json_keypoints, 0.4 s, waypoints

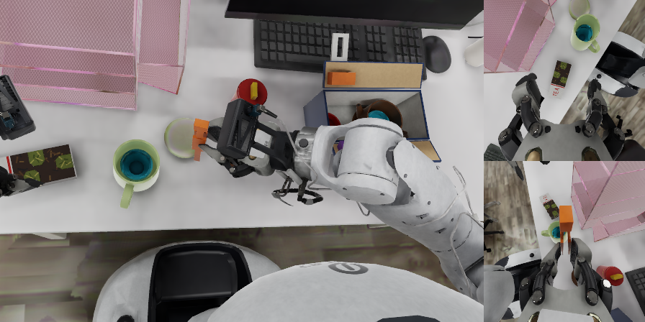R 319 83 215, 24 81 -53, 96 -29 0, 18. L 299 351 193, 29 -50 -82, -87 -50 0, 88. Camera 151 189 851, 20 -24 -95, -4 -97 24
{"right": {"points": [289.8, -14.2, 278.8, 300.6, 88.7, 215.3, 336.9, 77.9, 215.2]}, "left": {"points": [264.9, 410.9, 290.6, 252.5, 324.2, 192.5, 346.1, 377.8, 192.6]}}

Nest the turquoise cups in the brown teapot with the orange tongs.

{"right": {"points": [288.2, -2.5, 273.5, 298.0, 100.4, 209.9, 332.5, 90.9, 209.8]}, "left": {"points": [264.7, 410.7, 290.7, 252.3, 323.9, 192.6, 346.1, 377.7, 192.8]}}
